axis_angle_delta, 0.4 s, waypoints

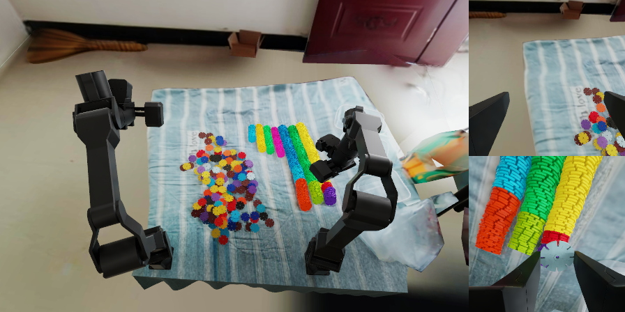R 260 -292 100, 0 4 -100, 52 -85 -4, 27. L 333 296 300, 78 -2 -63, -2 -100 1, 86. Camera -184 8 862, 55 2 -83, 3 -100 0

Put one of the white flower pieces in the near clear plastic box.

right position: -2.3 -14.0 -0.8; rotation: -0.12 0.09 -0.99 12.1; gripper: 2.1
left position: 0.0 0.0 0.0
